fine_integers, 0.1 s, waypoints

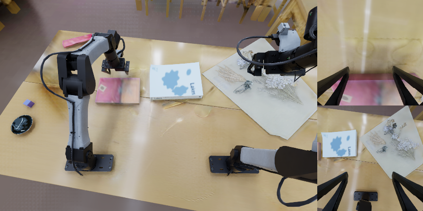R 271 -347 320, 47 2 -88, 2 -100 -2, 98. L 489 247 31, 10 1 -100, -1 -100 -1, 98. Camera -79 3 730, 46 1 -89, 1 -100 -1
27063,-34671,31999,-30300,-193,-7533,9820,48937,24706,3125,-31299,147,-1535,9820

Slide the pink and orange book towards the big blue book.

27062,-34669,32001,-30299,-194,-7533,9820,46024,24681,1972,-31404,136,-820,9820
